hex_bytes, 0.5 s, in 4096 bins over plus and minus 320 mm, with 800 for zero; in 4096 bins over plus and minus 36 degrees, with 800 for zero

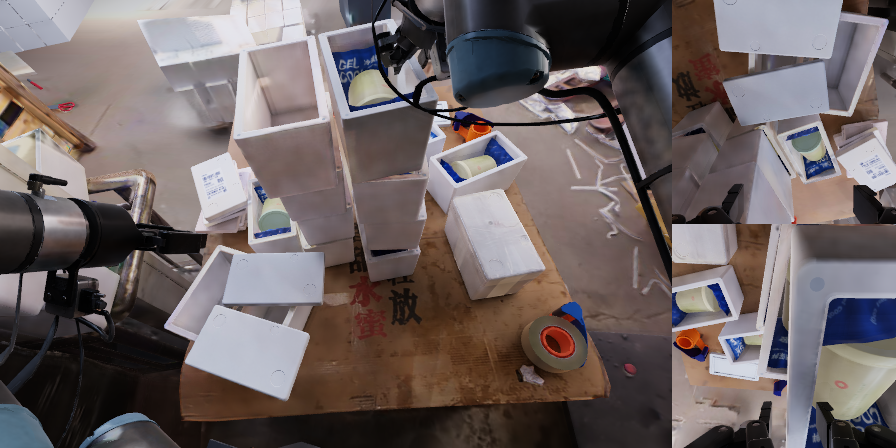R 88 313 515, -10 82 57, -98 0 -17, 40. L -296 392 248, 11 87 48, -97 0 24, 88. Camera 919, -10 84 54, 99 12 0

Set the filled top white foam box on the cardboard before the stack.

7FB8037F97F98007F2FFF800800800800800800000
